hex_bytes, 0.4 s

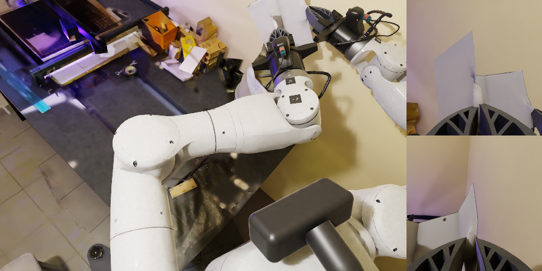R 377 439 681, -63 1 77, 77 -9 63, 9. L 263 433 569, -4 3 100, 83 -55 5, 9. Camera 940, 14 86 49, 99 -17 0

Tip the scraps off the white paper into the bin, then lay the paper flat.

7EF8067F87FA806808FFF8007FB7FE7FD805809FFF
